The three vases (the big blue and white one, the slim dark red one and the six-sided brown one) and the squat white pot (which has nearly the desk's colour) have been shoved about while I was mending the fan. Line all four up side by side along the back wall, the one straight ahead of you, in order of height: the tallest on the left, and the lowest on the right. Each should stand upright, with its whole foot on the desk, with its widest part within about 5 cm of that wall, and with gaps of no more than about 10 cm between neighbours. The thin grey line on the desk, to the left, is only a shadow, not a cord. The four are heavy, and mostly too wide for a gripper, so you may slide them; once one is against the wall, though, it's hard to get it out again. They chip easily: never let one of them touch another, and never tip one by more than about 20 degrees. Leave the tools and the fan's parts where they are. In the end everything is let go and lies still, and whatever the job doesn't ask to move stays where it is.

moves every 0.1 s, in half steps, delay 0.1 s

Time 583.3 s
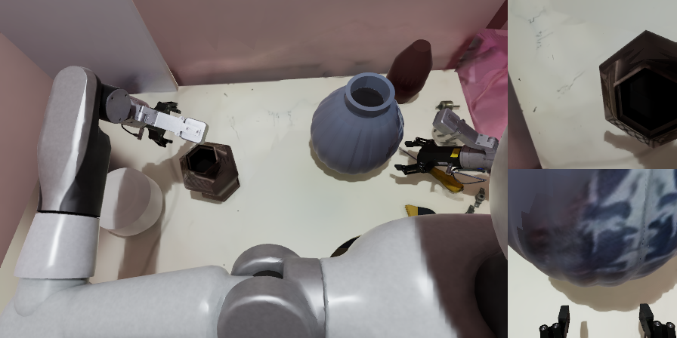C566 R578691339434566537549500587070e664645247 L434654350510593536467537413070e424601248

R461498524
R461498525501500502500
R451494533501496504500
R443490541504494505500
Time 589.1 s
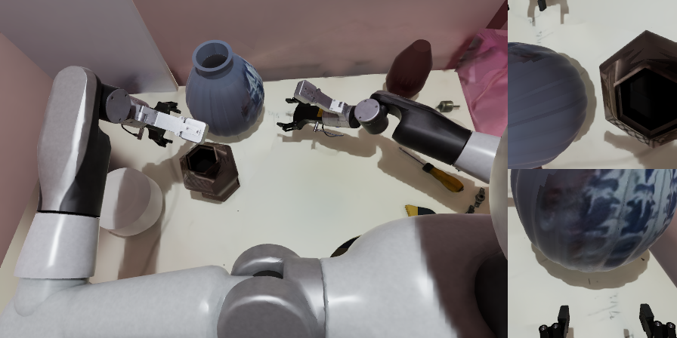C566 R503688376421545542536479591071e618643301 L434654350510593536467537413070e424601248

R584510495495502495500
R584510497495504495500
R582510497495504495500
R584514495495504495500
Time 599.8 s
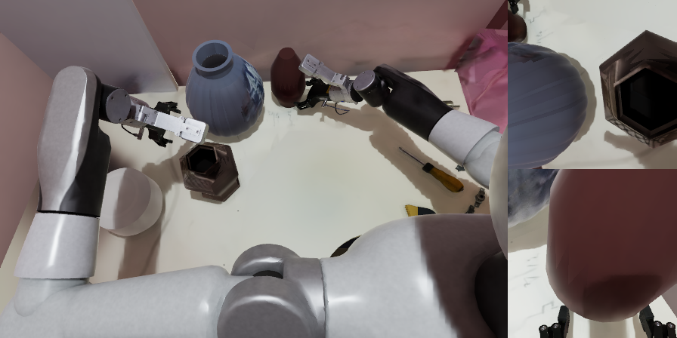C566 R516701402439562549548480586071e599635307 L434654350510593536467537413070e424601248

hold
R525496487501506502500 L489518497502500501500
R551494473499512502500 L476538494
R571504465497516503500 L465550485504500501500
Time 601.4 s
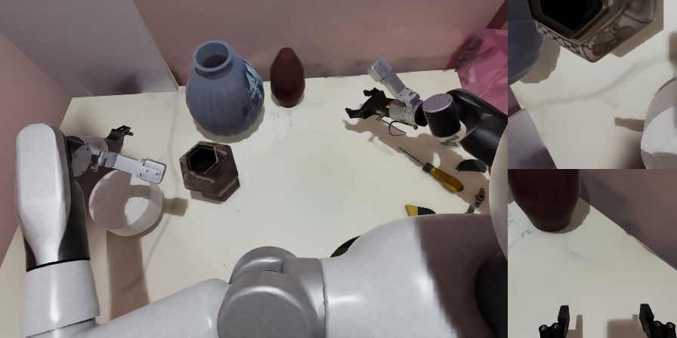C566 R557689383452561564574489566071e643650283 L400660339490587548464542417070e427609232

R568490470496514501500 L442496473501494512500
R568490468496514501500 L445496468501496510500e505494480
R568488468496514499500 L451492466498496509500e505492480
R568488468496514499500 L453494459496496509500
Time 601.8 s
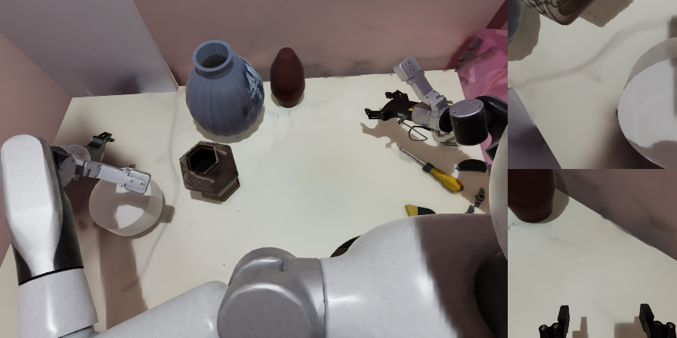C566 R569685377458561567580491559071e651650274 L388658334481585549462540416070e428610229

R566486469496514501500e527500449 L458494462498498509500
R568488468496514501500e527498449 L461498463497498505500
R566488469496514501500 L463500465495498505500
R568488468496514499500 L464506469495498505500
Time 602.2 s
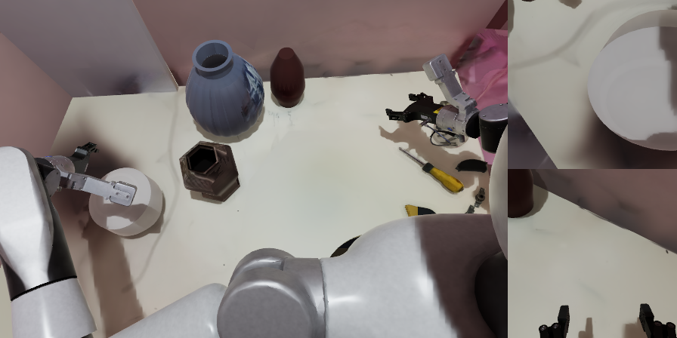C566 R582679372463561570586494551071e657649265 L380657327476585546461535415070e429610226

R566488469496512499500 L466512474495500504500
R566488469496512501500 L468518482
R568488468496514501500 L471522487494500502500
R568488468496514499500 L479526493494502502500
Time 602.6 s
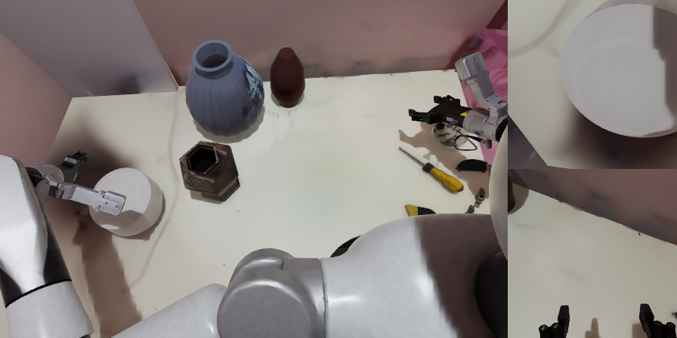C566 R595675366468562572590497543071e663646256 L373659323473586544460532414070e429610226

R566488469496514499500 L483524499496502501500
R562490470496514499500 L487522498
R553494473496510499500e530462467 L490516501496500499500
R543498477496508499500e528462473 L492514500
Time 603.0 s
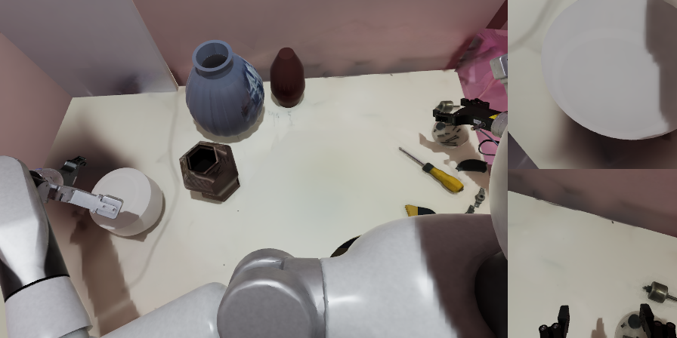C566 R606670361474562574594499534071e667641247 L370664322473587542460529413070e429609228

R530502487497506497500 L497508503
R521504488 L498506499
R521502488498504501500 L498504501
R523502487498506499500 L496506501
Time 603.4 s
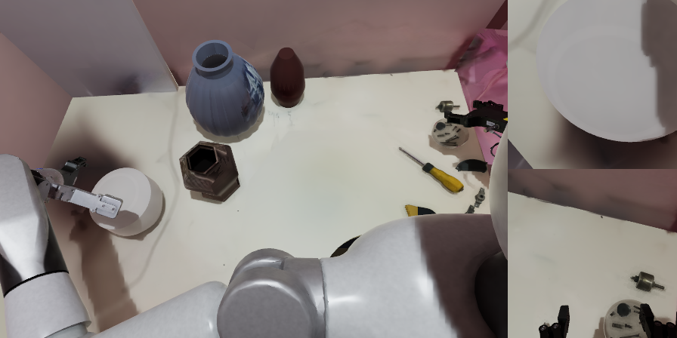C566 R612669358476563574595499531071e671637244 L369665322474587541460528413070e428608229

R520504488 L496506501
R516504491498502499500 L498504499498502501500
R516504491496504501500 L498504501
R516502491 L498504501
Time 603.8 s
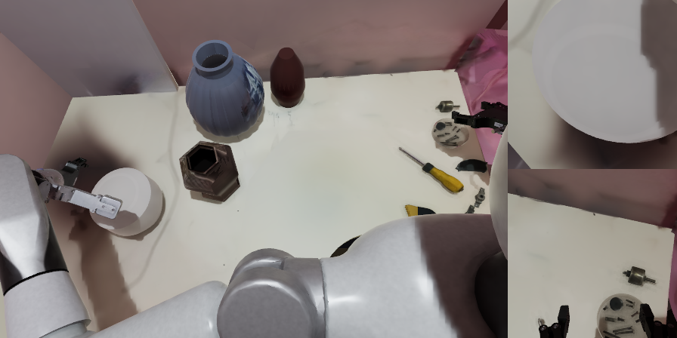C566 R615668357478563574596500528071e672635241 L368666323474588541459528413070e428608230

R516502491e509484489 L498504501
R510506493
R505506495
R503506497
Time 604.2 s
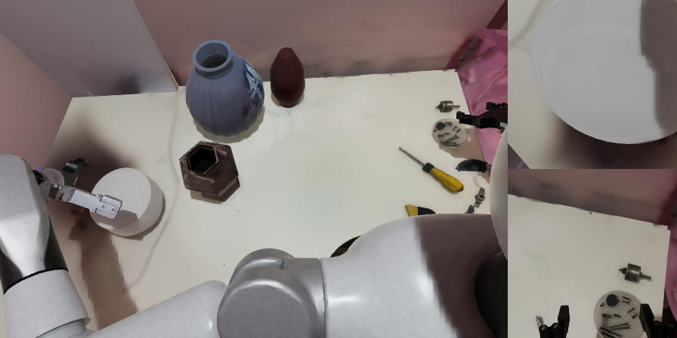C566 R617667356478564574596500528071e673633240 L368667323474588540459528413070e428608230

R503506497
R503506497
R503506497
R504506499
R502504499
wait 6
L489524505496500499500
L476548511493502498500
L473560514491504496500
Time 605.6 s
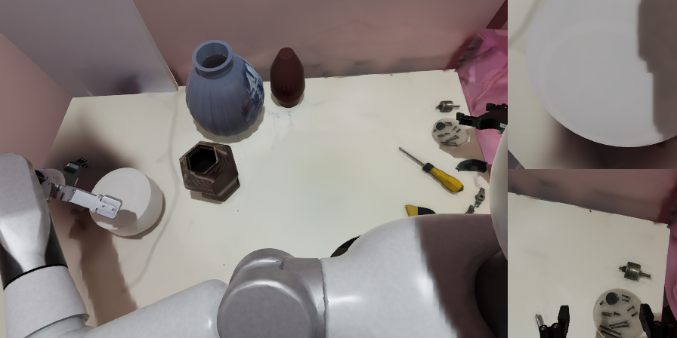C566 R617668356479564574596500528071e673633240 L367670324475588539458527413070e427607233

L475564513488504495500
L486540508491502498500
L489542505486504496500
L491562511485506490500
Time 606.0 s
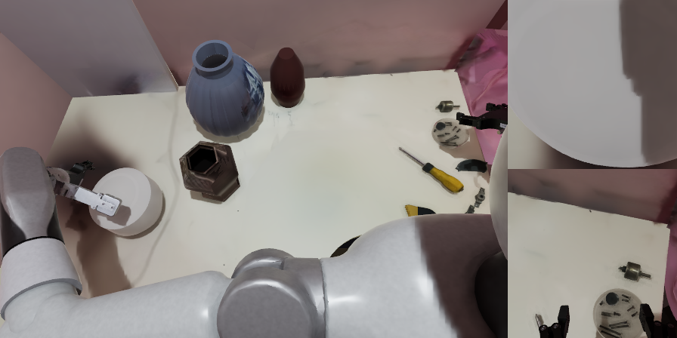C566 R617668356479564574596500528071e673633240 L363681327479591535457523413070e424601244

L489540505486506496500
L506520484485504500500
L529518477490502494500
L541510484498506492500
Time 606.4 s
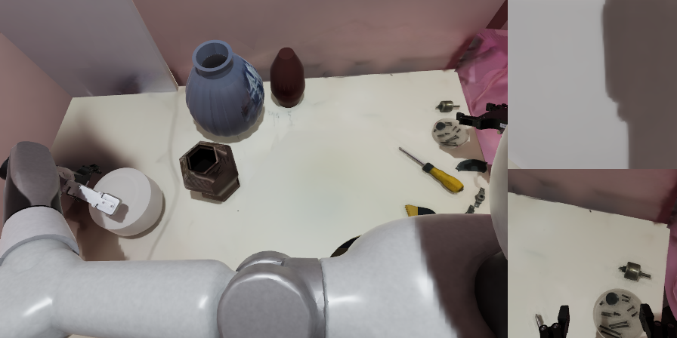C566 R617668356479564574596500528071e673633240 L363688327483595527455517412070e424597255

L542502486501510496500
L544500486505512495500
L548500486506516492500
L556504472504514491500
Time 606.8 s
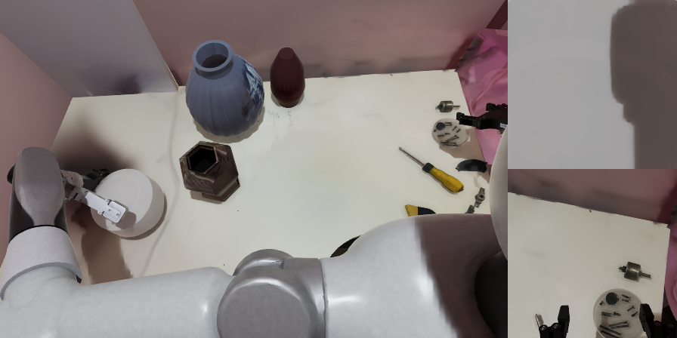C566 R617668356479564574596500528071e673633240 L370688324487595528450518415070e424600248

L564504463502512491500
L565504459502512491500
L562502455500508492500
L559502450499504490500
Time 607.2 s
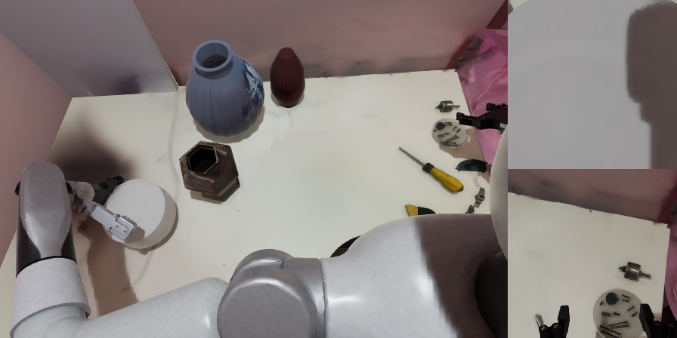C566 R617668356479564574596500528071e673633240 L382689318496595531443523421070e426605235

L559504450499502490500
L558502448497500490500
L560502448495498491500e522492446
L558502446495496491500e523492448
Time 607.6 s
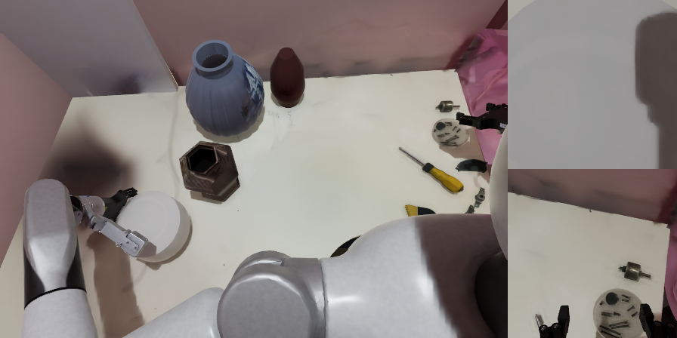C566 R617668356479564574596500528071e673633240 L393689309502595530443526422070e430608224

L553502444495492491500
L552502442495486489500
L553502444493486490500
L553502444493482490500
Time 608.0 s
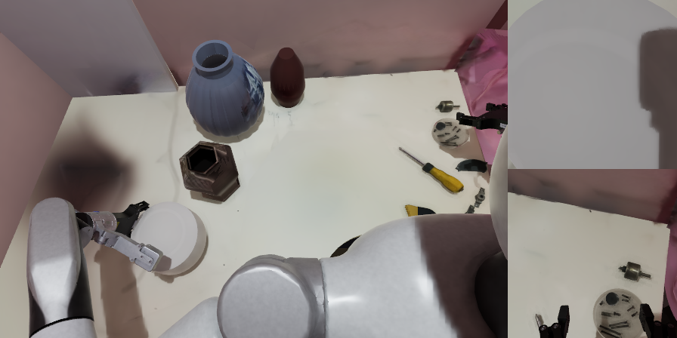C566 R617668356479564574596500528071e673633240 L404689299507596527450527418070e435607213

L551500444492478488500e540520451
L553500444492474488500e545526452
L555500451494470487500
L557500453494468485500
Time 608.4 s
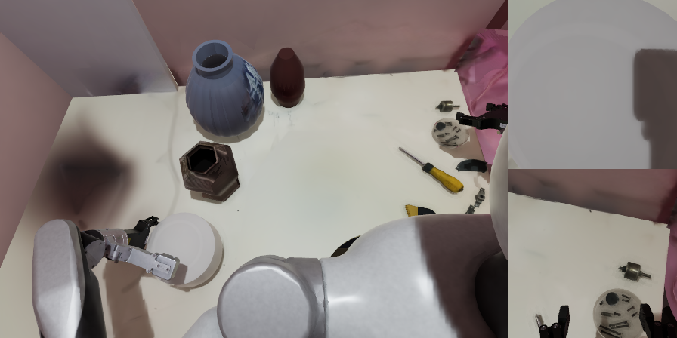C566 R617668356479564574596500528071e673633240 L416689286511597523469525408070e443608203

L554500456494466485500
L557500461493466483500
L561500466493466481500
L567502473495466481500e539504470
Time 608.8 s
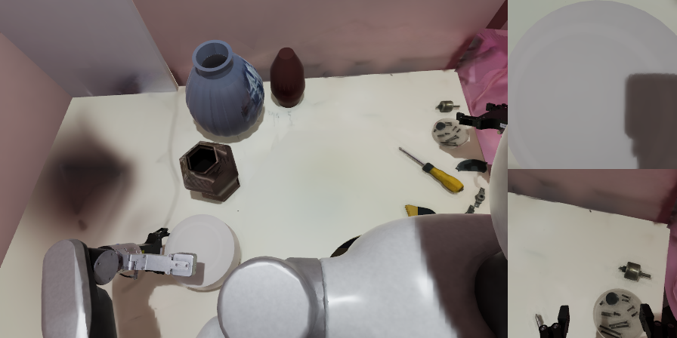C566 R617668356479564574596500528071e673633240 L427689278516596522496523403070e450607196

L571504478496468480500e540506472
L576504491498472478500
L576504497498474478500
L576504505498480478500
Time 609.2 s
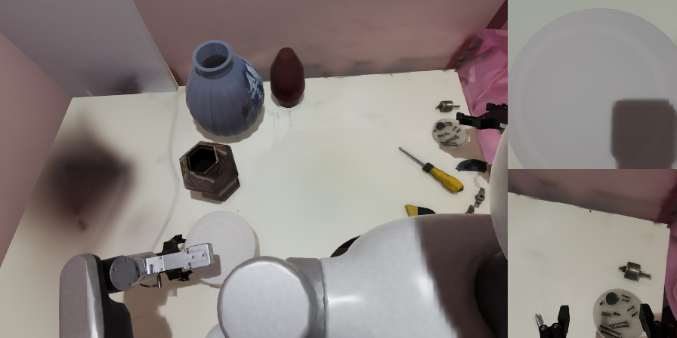C566 R617668356479564574596500528071e673633240 L440690275524594524522519404070e457607191

L577506514500484477500
L576504520500486477500
L576504524502488479500
L573504531502492479500
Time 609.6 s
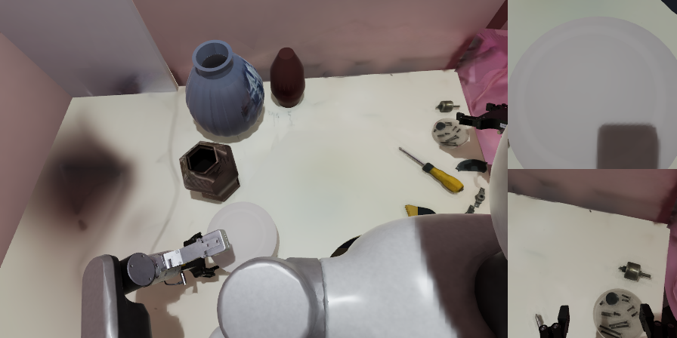C566 R617668356479564574596500528071e673633240 L455691278535590526536513408070e459609190

L571504532502492479500e488508510
L571504536503494482500e484506511
L570504534503494482500
L571502536503494482500
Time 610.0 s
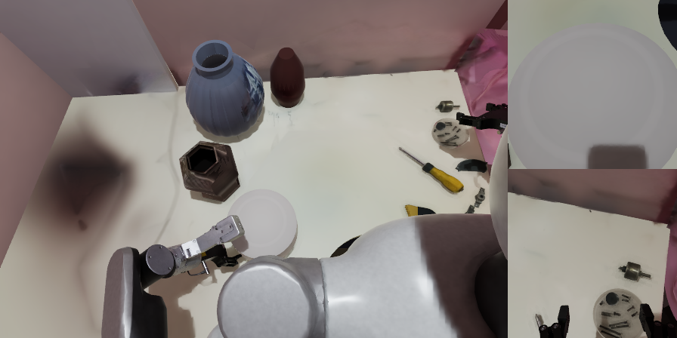C566 R617668356479564574596500528071e673633240 L468693284545584531544509411070e458612192

L568502541504494484500
L568502543504494484500
L566500542504494484500
L566498544504494486500e485524521
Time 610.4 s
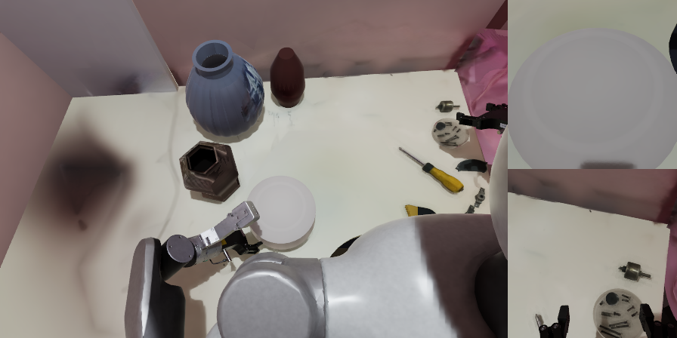C566 R617668356479564574596500528071e673633240 L479694291551579534549506413070e457618194

L567498545505494488500e486526523
L566498544505496488500
L564498544505496488500
L561498547506496490500
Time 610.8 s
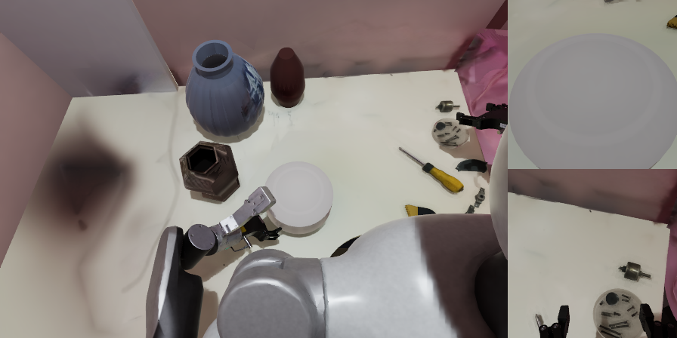C566 R617668356479564574596500528071e673633240 L493695301556573539555503416070e455625199

L561496547506496490500
L560496550506494492500
L560496550506494492500
L560494551506496492500
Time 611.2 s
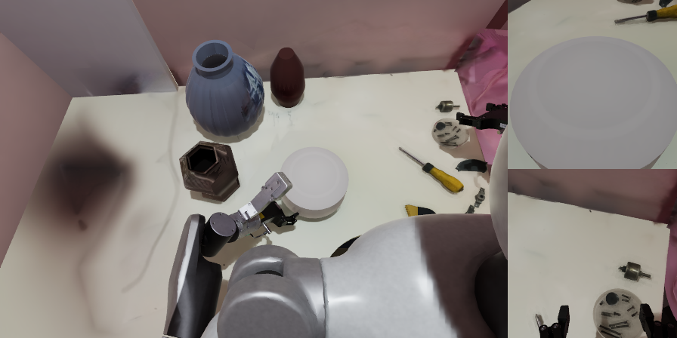C566 R617668356479564574596500528071e673633240 L504696310558569544559503419070e455634205

L558494552506496492500
L554496551507496494500
L552496552505496495500
L549494548505496495500
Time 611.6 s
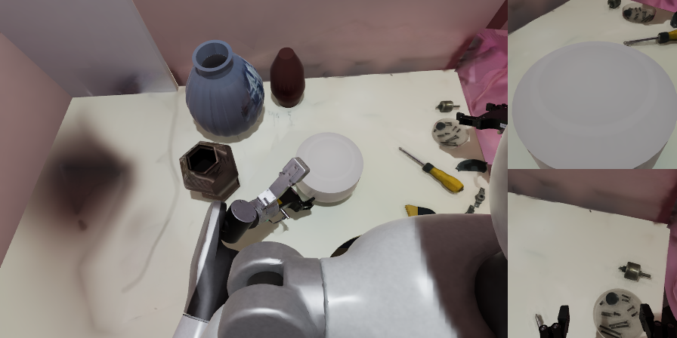C566 R617668356479564574596500528071e673633240 L515696320559565548561503421070e457643212

L547494547505496496500
L541496542505498496500
L539494541505498496500
L524496524
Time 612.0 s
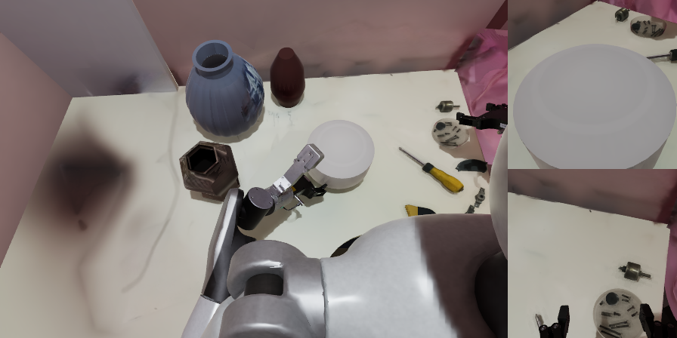C566 R617668356479564574596500528071e673633240 L524696329559563551563504423070e461651220

L521496521
L521498523
L521494521
L518496518503500497500
